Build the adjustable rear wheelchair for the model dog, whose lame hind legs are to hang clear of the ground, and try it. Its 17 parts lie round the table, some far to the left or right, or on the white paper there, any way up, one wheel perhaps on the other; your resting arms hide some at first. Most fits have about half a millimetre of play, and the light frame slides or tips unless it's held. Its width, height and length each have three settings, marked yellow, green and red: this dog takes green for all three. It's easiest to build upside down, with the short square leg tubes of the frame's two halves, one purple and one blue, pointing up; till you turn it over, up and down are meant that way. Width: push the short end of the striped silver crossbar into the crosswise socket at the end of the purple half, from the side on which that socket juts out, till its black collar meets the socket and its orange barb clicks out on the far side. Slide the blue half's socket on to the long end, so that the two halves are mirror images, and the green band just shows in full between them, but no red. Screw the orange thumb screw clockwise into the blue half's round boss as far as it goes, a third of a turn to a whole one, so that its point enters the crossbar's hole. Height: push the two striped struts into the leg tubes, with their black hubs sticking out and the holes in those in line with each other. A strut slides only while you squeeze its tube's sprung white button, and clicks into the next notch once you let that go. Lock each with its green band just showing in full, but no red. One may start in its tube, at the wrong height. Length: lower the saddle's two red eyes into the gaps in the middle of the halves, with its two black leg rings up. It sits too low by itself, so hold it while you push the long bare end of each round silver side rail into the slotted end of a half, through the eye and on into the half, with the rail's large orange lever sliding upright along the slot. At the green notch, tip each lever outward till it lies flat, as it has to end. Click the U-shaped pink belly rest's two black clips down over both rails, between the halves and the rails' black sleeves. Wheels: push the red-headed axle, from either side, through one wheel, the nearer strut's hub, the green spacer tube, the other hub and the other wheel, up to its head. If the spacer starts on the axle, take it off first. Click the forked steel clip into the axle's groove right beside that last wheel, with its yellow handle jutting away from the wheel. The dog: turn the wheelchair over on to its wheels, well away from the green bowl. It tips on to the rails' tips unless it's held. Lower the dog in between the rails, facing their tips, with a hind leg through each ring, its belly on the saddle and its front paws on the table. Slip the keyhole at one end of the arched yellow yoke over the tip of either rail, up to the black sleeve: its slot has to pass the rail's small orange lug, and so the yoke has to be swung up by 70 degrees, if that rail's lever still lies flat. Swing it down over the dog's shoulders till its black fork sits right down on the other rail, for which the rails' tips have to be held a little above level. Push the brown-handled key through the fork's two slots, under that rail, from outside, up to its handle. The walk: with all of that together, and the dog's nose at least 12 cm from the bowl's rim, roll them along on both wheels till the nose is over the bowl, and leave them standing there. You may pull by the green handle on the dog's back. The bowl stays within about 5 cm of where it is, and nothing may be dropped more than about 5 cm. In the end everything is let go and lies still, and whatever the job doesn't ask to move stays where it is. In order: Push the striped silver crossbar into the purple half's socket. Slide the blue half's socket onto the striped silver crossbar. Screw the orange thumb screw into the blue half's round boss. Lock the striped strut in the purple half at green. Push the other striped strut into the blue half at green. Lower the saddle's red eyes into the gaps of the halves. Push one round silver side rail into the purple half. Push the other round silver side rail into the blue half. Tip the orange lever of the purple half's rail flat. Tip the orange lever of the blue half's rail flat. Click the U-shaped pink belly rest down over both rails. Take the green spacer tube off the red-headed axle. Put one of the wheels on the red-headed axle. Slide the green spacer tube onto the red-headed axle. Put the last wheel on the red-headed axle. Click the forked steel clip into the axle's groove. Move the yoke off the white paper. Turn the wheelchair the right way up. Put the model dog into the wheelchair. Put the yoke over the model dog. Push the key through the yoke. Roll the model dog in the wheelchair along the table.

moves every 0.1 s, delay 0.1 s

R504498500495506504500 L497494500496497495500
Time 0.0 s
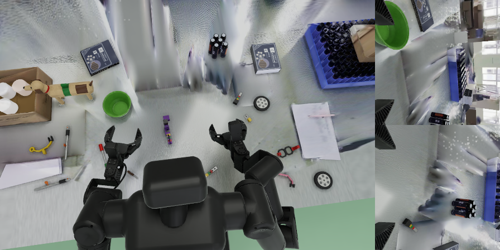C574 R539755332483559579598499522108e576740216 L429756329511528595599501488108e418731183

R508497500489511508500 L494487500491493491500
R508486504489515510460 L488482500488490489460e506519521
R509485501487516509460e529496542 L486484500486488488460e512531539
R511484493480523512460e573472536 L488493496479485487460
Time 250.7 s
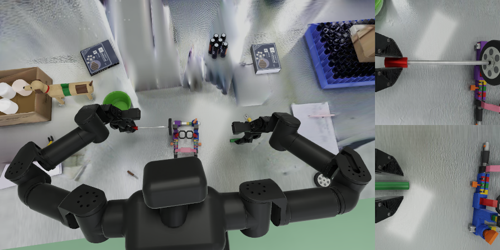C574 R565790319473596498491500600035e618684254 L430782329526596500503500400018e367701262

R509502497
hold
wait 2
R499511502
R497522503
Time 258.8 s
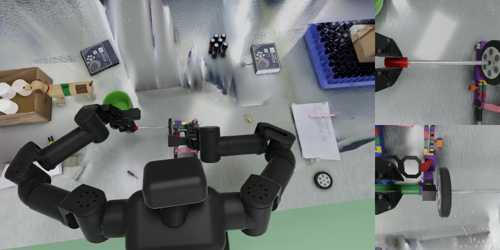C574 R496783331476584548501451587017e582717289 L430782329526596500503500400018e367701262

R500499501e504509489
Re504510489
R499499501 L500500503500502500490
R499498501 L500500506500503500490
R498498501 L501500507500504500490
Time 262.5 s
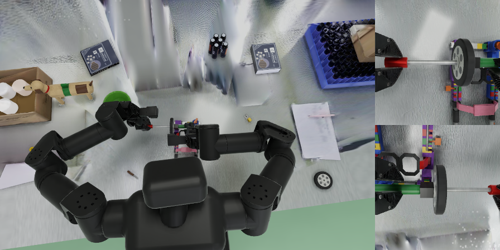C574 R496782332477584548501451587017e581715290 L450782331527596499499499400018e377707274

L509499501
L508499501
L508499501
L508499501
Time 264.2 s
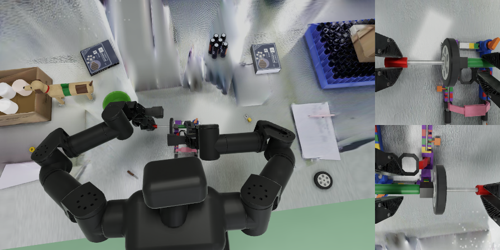C574 R496782332476584548501451587037e581715291 L454782331527596499498499400018e380709277

hold
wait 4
R509500502494501500500
R517500505488502500500
R523498510486502499500
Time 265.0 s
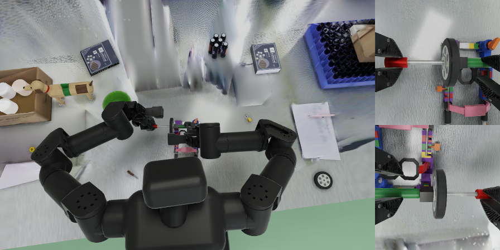C574 R498783331476589539501460592037e583711292 L454782332527596499498499400018e380709277

R521499508484501499500e515461511
R521500506484501499500e512462510
R522499508485502499500
R519500503483501500500
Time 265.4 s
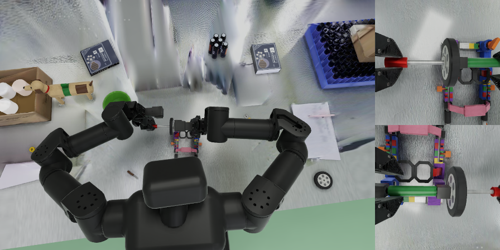C574 R505783331476596512501488599037e589697295 L454782332527596499498499400018e380709277

R517500500482501500500
R513500503490501500500
R506499505
R503501501500500499463
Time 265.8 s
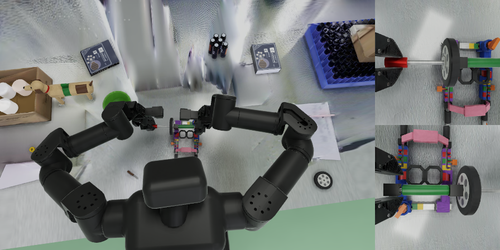C574 R508783331475597500502500600037e590693296 L454782332527596499498499400018e380709277

R502501500500500499463
R502501500500500500473
R502500500500501500481
R502500500500501500481
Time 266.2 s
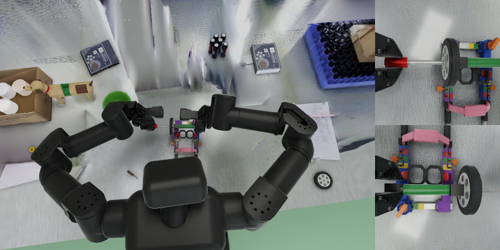C574 R509783331475597501502500600020e590692296 L454782332527596499498499400018e380709277

R501501500500500500481
R501501499
R502501499
R502498499 L500497500
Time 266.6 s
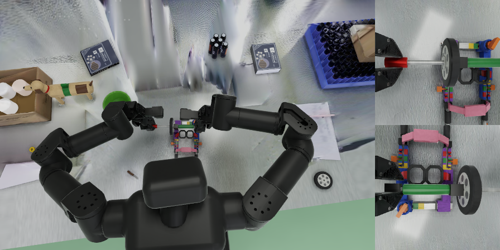C574 R508783331475597501501500600020e590692296 L454782332527596499498499400018e380709277

R502496500 L500495500
R502497500 L510496500
R502498500 L520498500
L526499499
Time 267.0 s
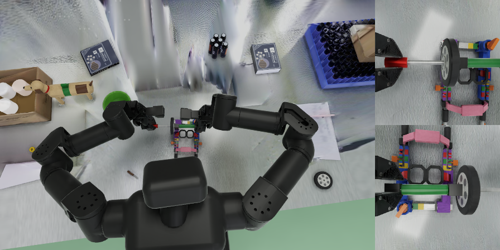C574 R509782331476597501502499600020e590692296 L458781332527596499499499400018e382709279

L523500499
L514501499
L512501499
L512501500
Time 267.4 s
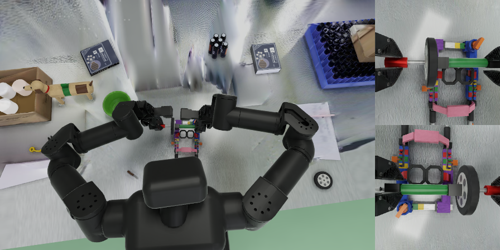C574 R509782331476597501502500600020e590692296 L465780331527596499499500400018e387711283

L512501500
L507501500
L506501500
L506501500
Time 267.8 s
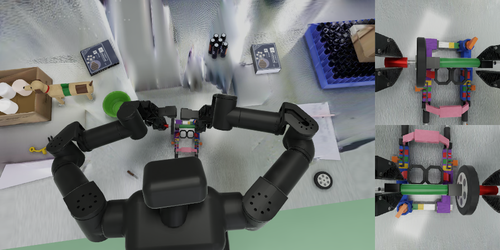C574 R509782331476597501502500600020e590692296 L469780331527596499498500400018e391712285

L507502499
L505502499
R499503500 L502504500
R500505500 L499506500
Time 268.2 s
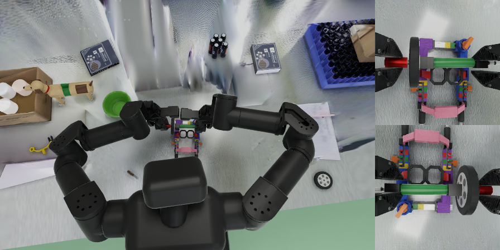C574 R509782331476597501502500600020e590692296 L471781331527596499498500400018e392712285

R499505500 L498506499
R499503499 L498504498
R499502499 L499503499
R500502499 L499503499
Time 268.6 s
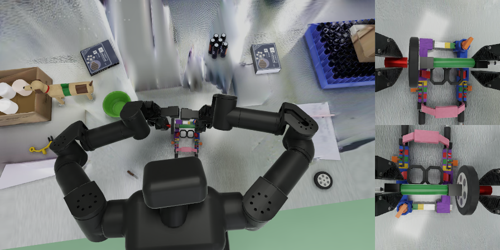C574 R509783331475597501502500600020e590692296 L471782332527596499498500400018e392713285

R500502499 L499503498
R500502499 L499503498
R500502499 L499503498
R500502499 L499503498
L499503499
L499502499
L499502499
L499502499
L499502499
L499502499
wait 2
R500500500500500500514
R500500500500500500512
R500500500500500500510
hold
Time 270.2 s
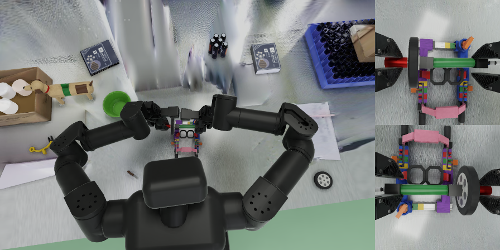C574 R509783331475597501502500600030e590692296 L471782331527596499498500400018e392713285

hold
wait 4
R502489500
R505479500
R508466503
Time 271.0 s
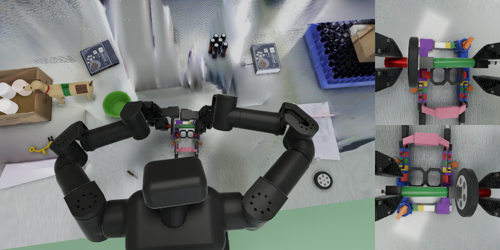C574 R510780330475597500501500600031e592690295 L471782331527596499498500400018e392713285

R509460503
R523476497501502499500
R538496490501503499500
R548507483499504498500
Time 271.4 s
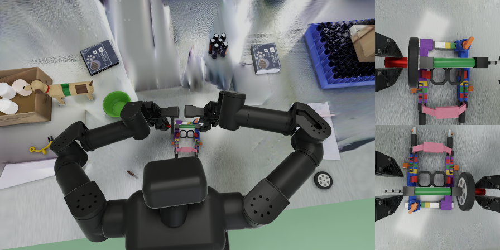C574 R521771328476597501504500600031e600685288 L471782331527596499498500400018e392713285

R549507481499504498500
R551507480499505497540
R554508478499505497540
R557508477499505498540
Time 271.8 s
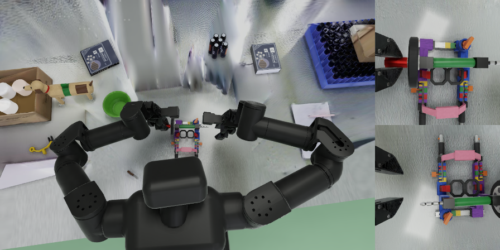C574 R538774321479598502508500600058e610682273 L471782331527596499498500400018e392713285

R560509475498505497540
R562510474498506497535
R562510473498506498523
R563511471498506497511
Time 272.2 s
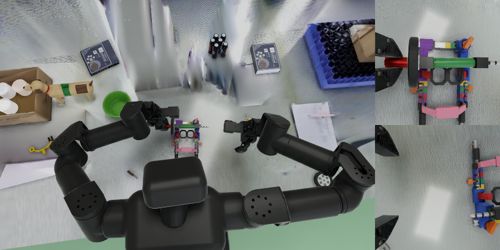C574 R566778310483599502515501599103e619677248 L471782331527596499498500400018e392713285

R564511472498506497500
R564511471498506497500
R566511472498507497500e498476463
R564511471498507497500e496475471
